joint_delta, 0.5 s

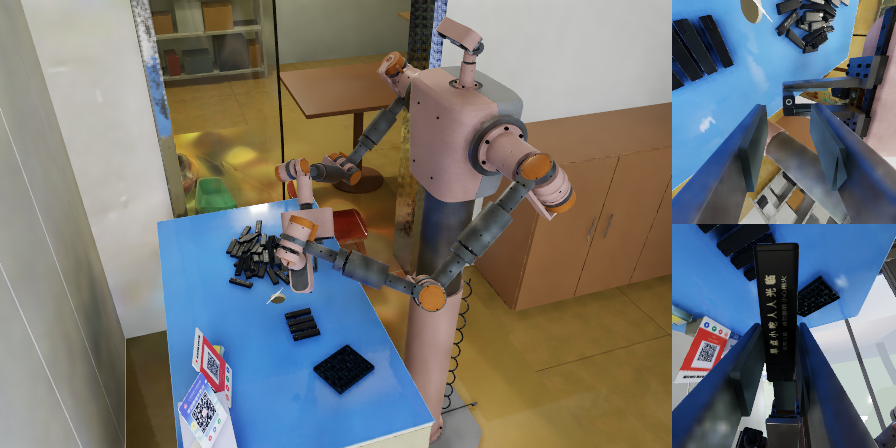R joints 139 -101 -115 -69 44 84 151, 486 96 181, 15 69 -71, -93 35 14, 18. L joints -139 -82 125 -72 -80 101 -28, 508 142 218, -34 -64 -69, -14 -69 71, 29. Camera 825 1243 1141, -28 -78 -56, -94 34 0

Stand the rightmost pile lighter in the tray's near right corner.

R500500500500500500500482 L509491509498509486497501
